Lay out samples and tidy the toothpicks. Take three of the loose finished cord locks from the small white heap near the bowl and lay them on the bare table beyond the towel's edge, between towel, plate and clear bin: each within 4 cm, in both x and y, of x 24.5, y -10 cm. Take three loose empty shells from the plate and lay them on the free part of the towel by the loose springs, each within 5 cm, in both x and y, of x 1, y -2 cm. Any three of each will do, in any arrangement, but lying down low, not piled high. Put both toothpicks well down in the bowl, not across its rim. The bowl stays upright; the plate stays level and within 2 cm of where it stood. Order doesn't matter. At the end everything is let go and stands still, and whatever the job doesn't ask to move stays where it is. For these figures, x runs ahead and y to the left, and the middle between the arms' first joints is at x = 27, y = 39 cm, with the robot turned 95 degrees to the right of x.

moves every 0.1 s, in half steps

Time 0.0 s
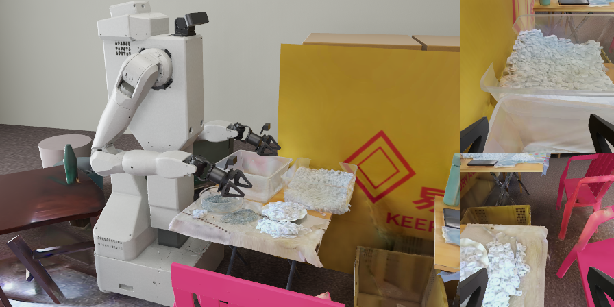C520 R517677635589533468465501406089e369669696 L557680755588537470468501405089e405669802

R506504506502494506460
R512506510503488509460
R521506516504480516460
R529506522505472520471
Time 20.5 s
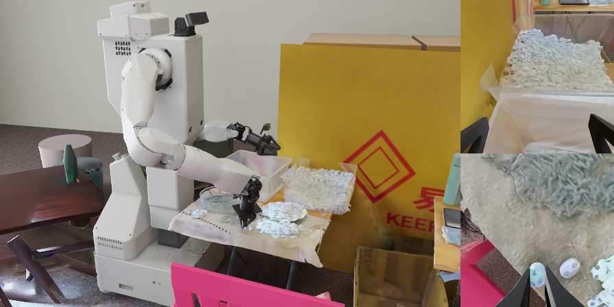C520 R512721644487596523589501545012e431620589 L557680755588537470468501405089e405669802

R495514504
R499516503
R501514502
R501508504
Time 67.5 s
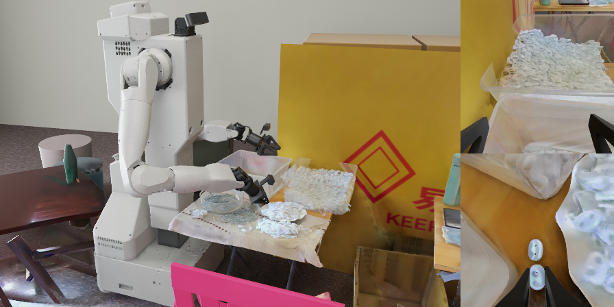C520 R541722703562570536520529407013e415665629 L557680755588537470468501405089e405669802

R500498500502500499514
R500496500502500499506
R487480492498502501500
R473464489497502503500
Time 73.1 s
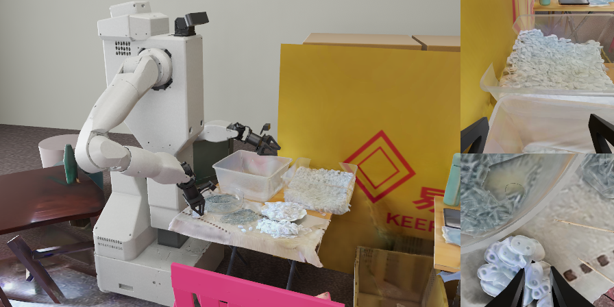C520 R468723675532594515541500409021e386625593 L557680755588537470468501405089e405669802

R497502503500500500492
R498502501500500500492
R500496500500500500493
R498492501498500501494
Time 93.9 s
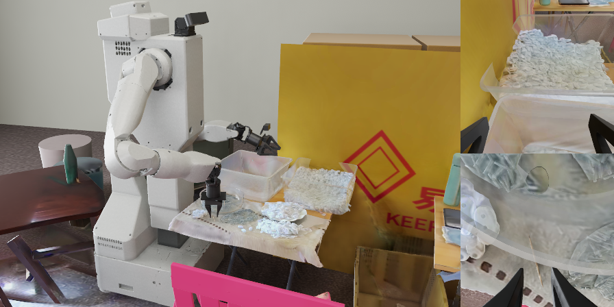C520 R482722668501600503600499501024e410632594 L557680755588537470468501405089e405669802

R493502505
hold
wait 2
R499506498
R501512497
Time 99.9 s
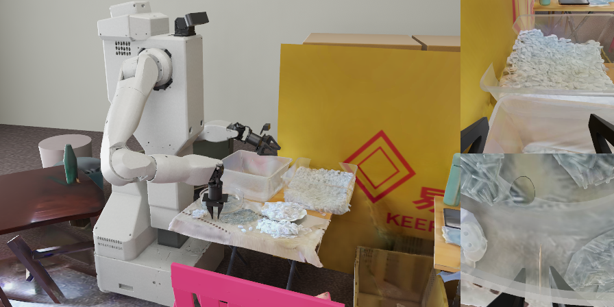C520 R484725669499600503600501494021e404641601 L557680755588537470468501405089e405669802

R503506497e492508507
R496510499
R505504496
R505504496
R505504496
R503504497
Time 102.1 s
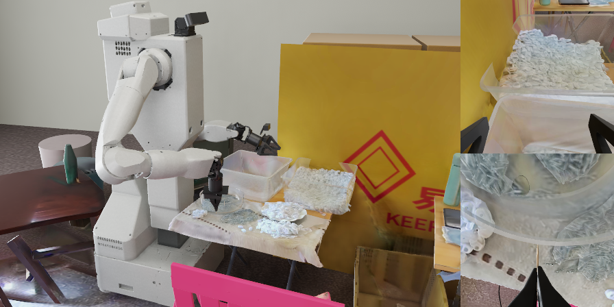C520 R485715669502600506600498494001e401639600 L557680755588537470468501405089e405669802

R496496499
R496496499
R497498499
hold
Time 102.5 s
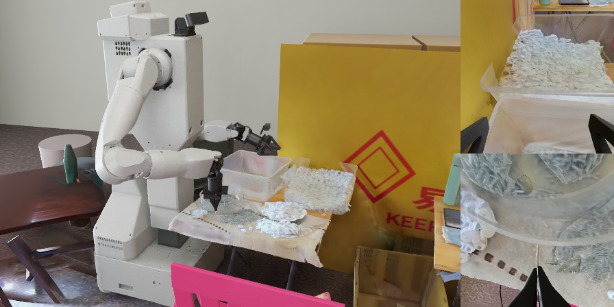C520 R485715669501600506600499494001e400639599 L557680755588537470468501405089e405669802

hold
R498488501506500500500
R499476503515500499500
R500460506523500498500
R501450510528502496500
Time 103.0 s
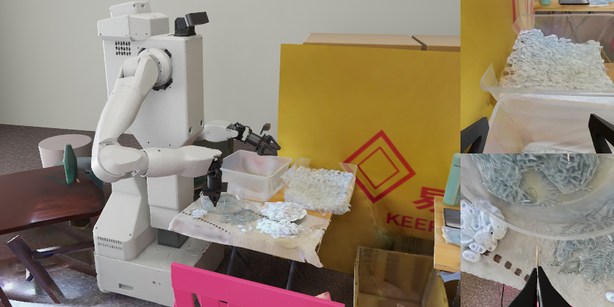C520 R484709671501598520600500494001e398637598 L557680755588537470468501405089e405669802

R502450540531500497500
R499456562528500501500
R506474576519500500500e503540531
R507490585512498498500e510554541
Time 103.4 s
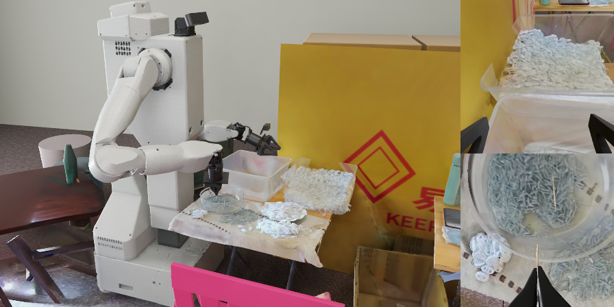C520 R486702681502594535600500494001e396638600 L557680755588537470468501405089e405669802

R506500576508500497500
R507508572
R509520567
R510522564
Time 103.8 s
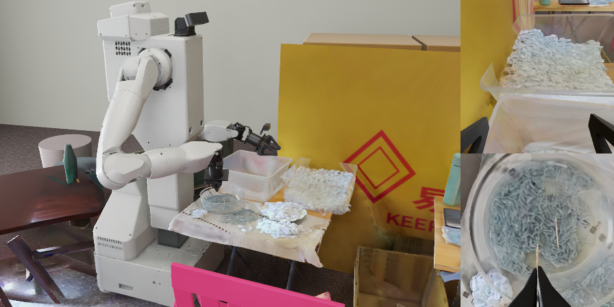C520 R485705696502593537600501494001e399647607 L557680755588537470468501405089e405669802

R513530542497500499500
R512536517494500500500
R510536503494502500500e499524526
R507526502e492520524
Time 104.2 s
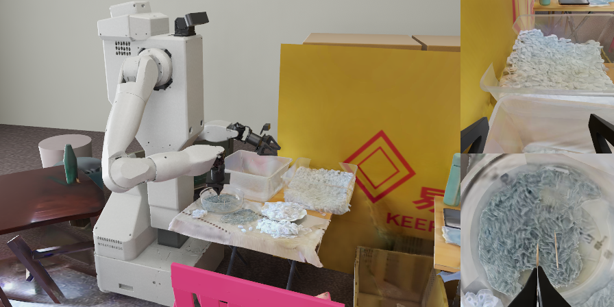C520 R487711699502594534600500494001e402652612 L557680755588537470468501405089e405669802

R499522509498500501500
R498520505
R502518499496500499500
R504516501
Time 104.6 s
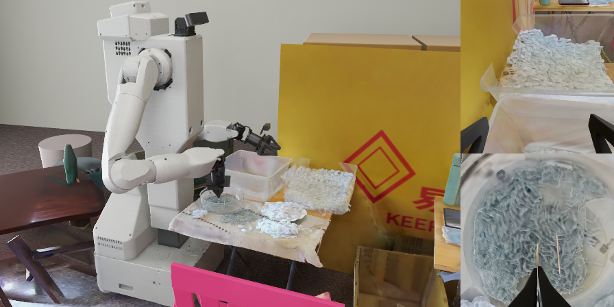C520 R486715699501594533600501494001e401654615 L557680755588537470468501405089e405669802

R503516501e492514518
R504516501497502499500e490514519
R496518506
R499510503
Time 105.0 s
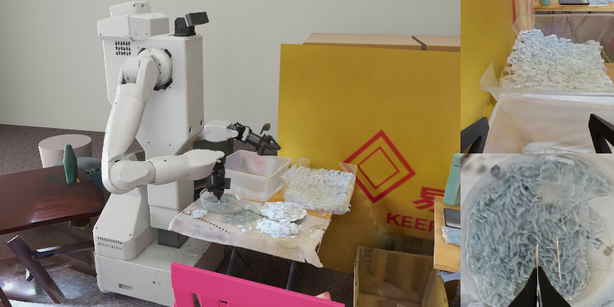C520 R487717699502595532600500494001e400656617 L557680755588537470468501405089e405669802

R503504501
hold
hold
hold
R502498499497500499523
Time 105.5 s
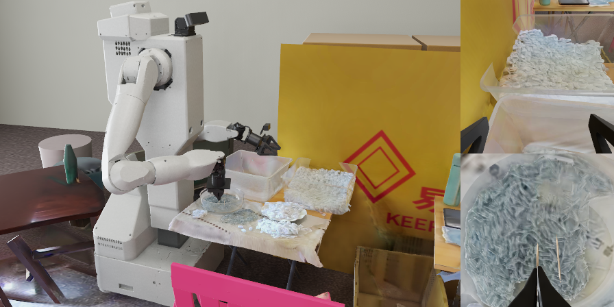C520 R487717699502595531600500494004e400656617 L557680755588537470468501405089e405669802

R503496501499500498523
R501478502502500499516
R501460502506500500500
R497434492510500499500
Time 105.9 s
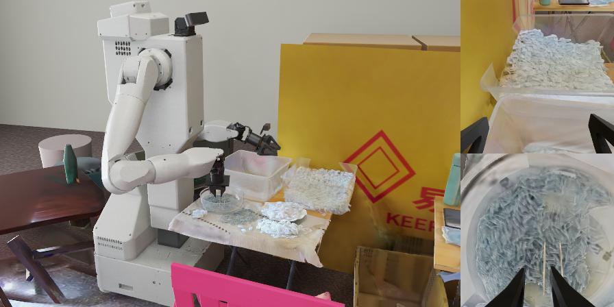C520 R486713701501594534600501495022e399655616 L557680755588537470468501405089e405669802

R498420477512500498500e474478480
R489422457515500499500e458466471
R475436454517500500500
R470462451511500502500
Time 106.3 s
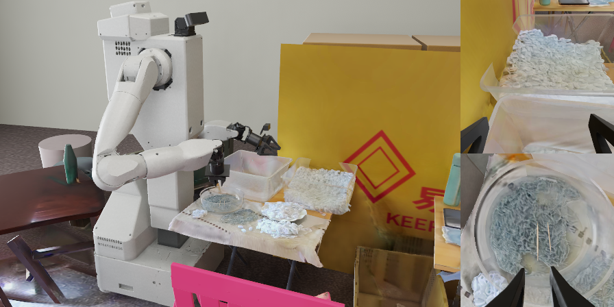C520 R486697693503590544600499494022e393649610 L557680755588537470468501405089e405669802

R475484460507500502500
R485490471
R491492480502500499500
R492490484504498499500
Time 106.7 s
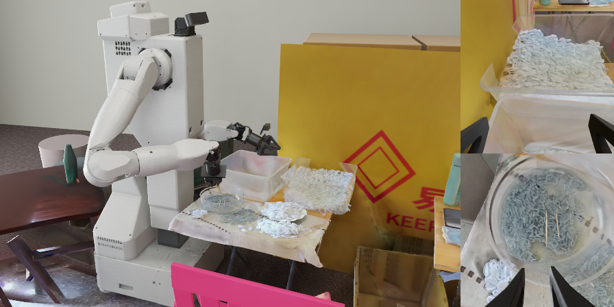C520 R483695688503588547600500494022e389644606 L557680755588537470468501405089e405669802

R493492486
R492494484
R495492487502500499500
R497492491
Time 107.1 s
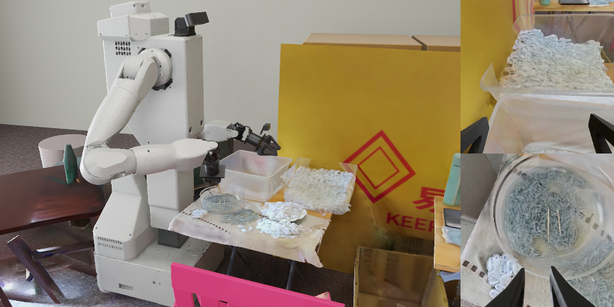C520 R482694685503587549600500494022e387641604 L557680755588537470468501405089e405669802

R496494489502500499500
R495494491
R497496492
R499498496
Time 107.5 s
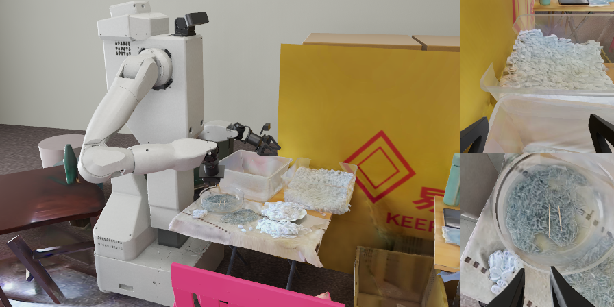C520 R481693684503587549600500495022e386639603 L557680755588537470468501405089e405669802

hold
hold
hold
hold
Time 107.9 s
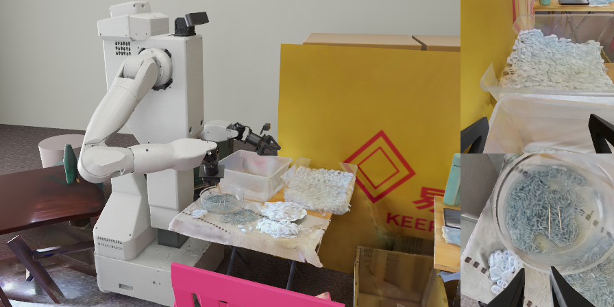C520 R481693684503587549600500495022e386639603 L557680755588537470468501405089e405669802

hold
hold
hold
hold
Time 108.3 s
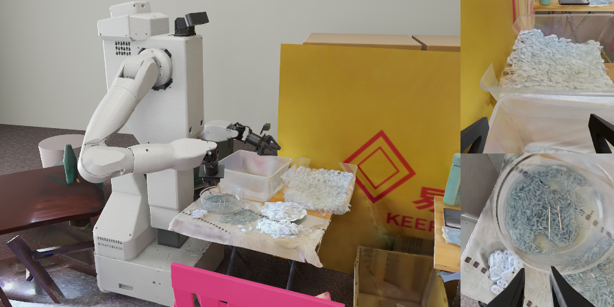C520 R481693684503587549600500495022e386639603 L557680755588537470468501405089e405669802

hold
hold
hold
hold
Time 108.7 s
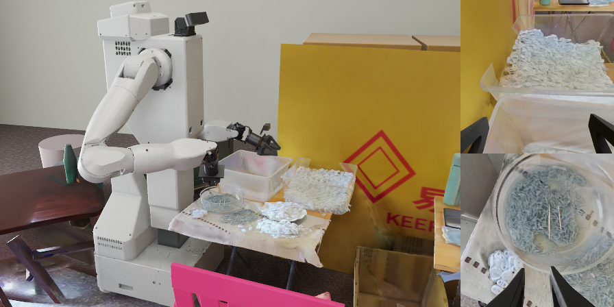C520 R481693684503587549600500495022e386639603 L557680755588537470468501405089e405669802

done
